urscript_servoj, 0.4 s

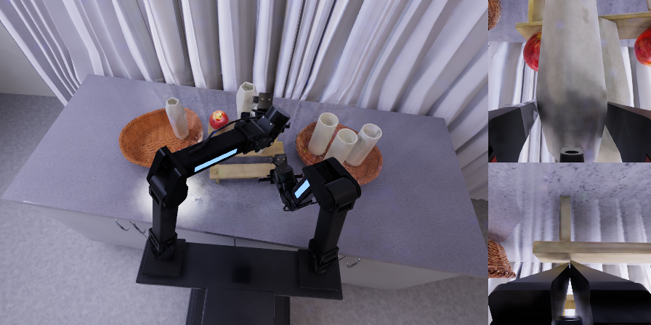R joints 27 106 25 46 15 9, 358 -114 66, 81 15 -57, -18 98 0, 0. L joints -47 107 92 -26 -40 -29, 424 -37 307, 87 2 -50, -2 100 1, 71. Camera -190 -5 990, 53 2 -85, 7 -100 2
servoj([0.4683, 1.8572, 0.4320, 0.7998, 0.2553, 0.1495]) # right
rq_move(255) # right
servoj([-0.8181, 1.8625, 1.6046, -0.4506, -0.6927, -0.4981]) # left
rq_move(40) # left

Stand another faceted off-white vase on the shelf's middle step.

servoj([0.4667, 1.8741, 0.4199, 0.7233, 0.2478, 0.1475]) # right
servoj([-0.8149, 1.8694, 1.5269, -0.3582, -0.7071, -0.5028]) # left
rq_move(146) # left
